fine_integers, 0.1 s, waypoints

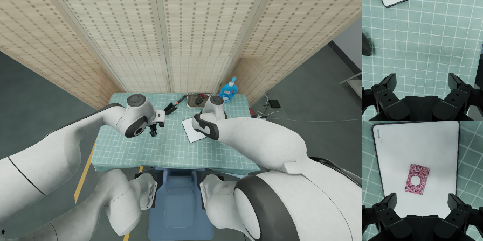R 450 -190 130, 1 1 -100, -95 -30 -1, 85. L 369 156 236, -1 0 -100, -100 -5 1, 85. Camera 152 -25 891, 38 2 -92, 2 -100 -1
44987,-18972,12964,-25187,18490,11,8491,36898,15575,23609,22744,-21642,-85,8498

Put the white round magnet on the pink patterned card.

44066,-19100,13317,-25404,18488,31,8500,36906,15655,23596,22712,-21692,-61,8467
